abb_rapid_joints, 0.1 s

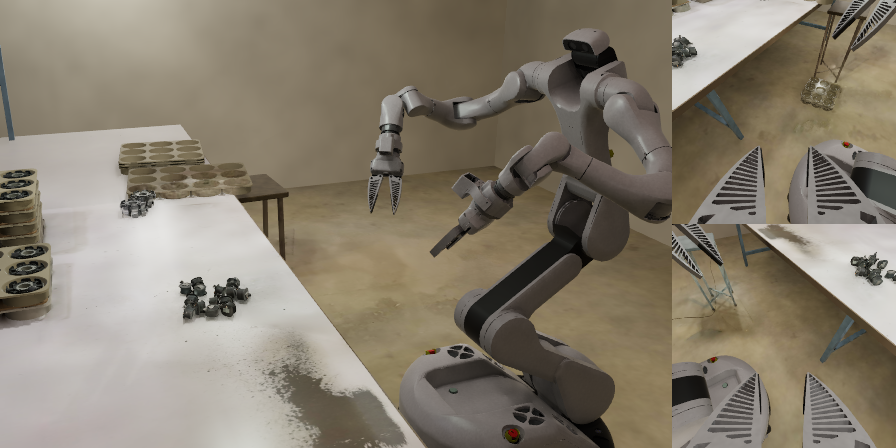R joints -63 -61 -1 -121 22 -58 61, 357 -209 114, 33 54 -78, 85 -52 0, 59. L joints 58 56 8 -130 -26 68 -50, 344 133 114, 33 -55 -77, -86 -51 -1, 59. Base. Camera 1233 1672 820, -34 -88 -34, -93 36 0
T_ROB_R: MoveAbsJ [-63.3,-61.2,-1.1,-121.0,21.5,-57.7,60.8], vmax, fine, tool0;
T_ROB_R: g_MoveTo 59.2;
T_ROB_L: MoveAbsJ [58.1,56.1,8.5,-130.5,-25.9,68.5,-50.1], vmax, fine, tool0;
T_ROB_L: g_MoveTo 59.1;
Set_base [0.0,0.0,0.0];

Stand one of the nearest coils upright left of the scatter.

T_ROB_R: MoveAbsJ [-63.3,-61.3,-1.2,-121.0,21.7,-57.5,60.8], vmax, fine, tool0;
T_ROB_R: g_MoveTo 60.5;
T_ROB_L: MoveAbsJ [58.1,56.1,8.5,-130.5,-26.0,68.6,-50.0], vmax, fine, tool0;
T_ROB_L: g_MoveTo 59.6;
Set_base [1.1,0.0,0.0];
